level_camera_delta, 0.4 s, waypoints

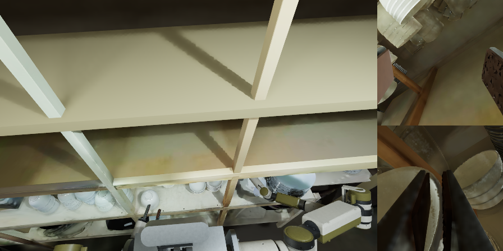R 281 1086 660, -31 30 90, 79 60 8, 8. L -233 1133 350, 19 0 98, -73 -67 15, 67. Camera 1289, -2 75 66, 100 3 0

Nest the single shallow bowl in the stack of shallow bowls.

R499515500494500502492 L500500500500500500499
